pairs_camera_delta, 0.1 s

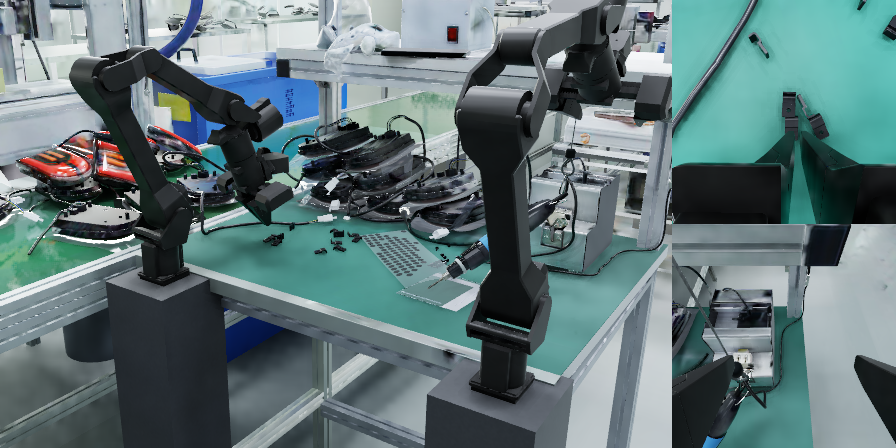R 414 -162 1091, 46 38 80, 81 19 -56, 85. L -137 -8 1395, 27 82 51, 62 25 -74, 4. Camera 489, 0 -95 -32

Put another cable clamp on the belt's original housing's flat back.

R: position x=+0 y=+0 z=+0 | L: position x=+0 y=+3 z=+2 rotation rx=-0.1 ry=-0.1 rz=+0.4 grip=+7
